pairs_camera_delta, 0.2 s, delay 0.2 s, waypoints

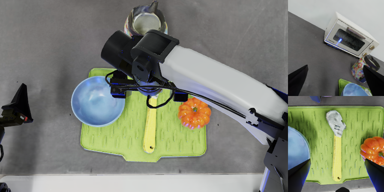R 15 -7 766, 4 21 98, 100 5 -6, 87. L -286 -8 702, 17 -84 51, 87 -12 -49, 88. Camera 844, 1 -36 -93

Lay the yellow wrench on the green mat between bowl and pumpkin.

R: position x=+4 y=+0 z=-3 rotation rx=-0.2 ry=+1.2 rz=+0.2 grip=+1
